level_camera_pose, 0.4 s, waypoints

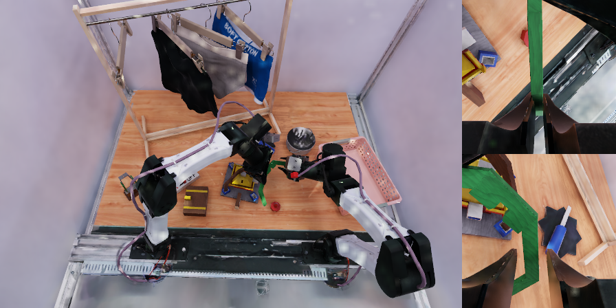R 179 800 438, -85 32 42, 20 -55 81, 30. L 106 791 371, 55 83 -7, 70 -50 -51, 8. Camera 956, -1 86 51, 100 1 0
R545700359415532542520445581030 L527698343555583493570450449008

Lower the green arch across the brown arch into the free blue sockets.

R553697355415532541519446582030 L527698343555583493570450449000
